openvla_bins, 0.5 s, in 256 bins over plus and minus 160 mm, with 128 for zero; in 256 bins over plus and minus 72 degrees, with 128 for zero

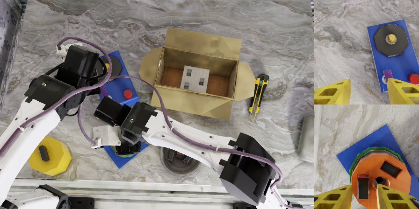R -98 114 859, -27 36 89, -12 -93 34, 26. L -207 -71 809, -13 -25 96, 98 -19 9, 38. Camera 935, -2 -35 -94

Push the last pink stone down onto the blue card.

138 138 124 126 141 124 68 128 128 128 128 128 128 108
